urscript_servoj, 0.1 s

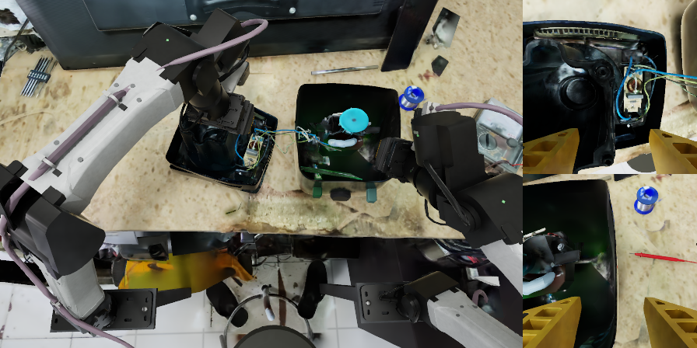R joints 20 60 52 -47 19 26, 273 -276 186, 63 -11 -77, -20 -98 -2, 49. L joints -36 117 114 -74 4 -16, 353 53 163, 14 -18 -97, -34 -93 12, 54. Camera 56 1 735, 31 -2 -95, -2 -100 1
servoj([0.3482, 1.0385, 0.9097, -0.8282, 0.3360, 0.4583]) # right
rq_move(121) # right
servoj([-0.6209, 2.0476, 1.9886, -1.2924, 0.0755, -0.2836]) # left
rq_move(108) # left

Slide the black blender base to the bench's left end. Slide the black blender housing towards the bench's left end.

servoj([0.2786, 1.1007, 0.8421, -0.7001, 0.2816, 0.3881]) # right
rq_move(123) # right
servoj([-0.6255, 2.0589, 1.8929, -1.1938, 0.0719, -0.2983]) # left
rq_move(109) # left
